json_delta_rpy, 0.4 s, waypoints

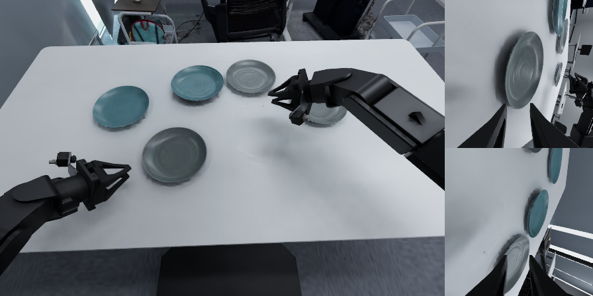R 625 -118 107, 35 76 -54, 23 49 84, 25. L 409 266 73, 60 -58 -56, 39 -40 83, 26. Base. Camera 219 27 518, 50 0 -86, 0 -100 0

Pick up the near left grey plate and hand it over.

{"right": {"position": {"x": 0.0, "y": 0.2, "z": 0.1}, "rotation": {"roll": 0.0, "pitch": 0.0, "yaw": 0.1}}, "left": {"position": {"x": -8.5, "y": -2.7, "z": -5.1}, "rotation": {"roll": -0.1, "pitch": -0.9, "yaw": -0.6}, "grip": 0.27}}
